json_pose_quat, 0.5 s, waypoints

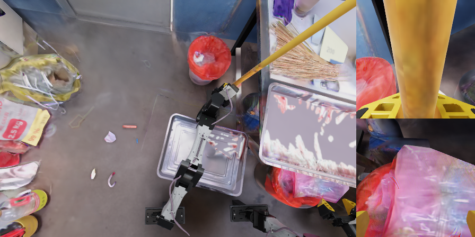R 105 -512 413, 84 -2 -54, -2 -100 1, 94. L 646 -102 386, 72 -67 -18, -69 -72 -12, 22. Camera 306 201 1170, 22 -5 -97, -1 -100 5
{"right": {"position": [0.105, -0.512, 0.413], "rotation": [0.008, 0.879, -0.006, 0.477], "gripper": 0.094}, "left": {"position": [0.646, -0.102, 0.386], "rotation": [0.194, 0.697, -0.323, 0.609], "gripper": 0.022}}

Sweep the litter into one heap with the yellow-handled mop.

{"right": {"position": [0.105, -0.512, 0.414]}, "left": {"position": [0.648, -0.056, 0.386], "rotation": [0.171, 0.735, -0.273, 0.597], "gripper": 0.000}}
